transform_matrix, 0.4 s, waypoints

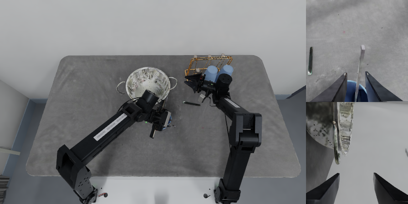R 546 -168 151, 39 92 -6, -2 8 100, 43. L 302 -61 160, -2 -70 -71, -91 32 -28, 23. Camera 65 6 870, 44 1 -90, 0 -100 -1
right matrix: -0.920 -0.019 0.391 0.546 0.389 0.075 0.918 -0.168 -0.047 0.997 -0.062 0.151; gripper: 0.043
left matrix: -0.423 -0.906 -0.024 0.302 -0.639 0.317 -0.701 -0.061 0.642 -0.281 -0.713 0.160; gripper: 0.023

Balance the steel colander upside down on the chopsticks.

right matrix: -0.920 -0.020 0.392 0.546 0.390 0.075 0.918 -0.168 -0.048 0.997 -0.062 0.151; gripper: 0.042
left matrix: -0.520 -0.847 0.113 0.310 -0.611 0.277 -0.741 0.035 0.596 -0.455 -0.661 0.227; gripper: 0.024
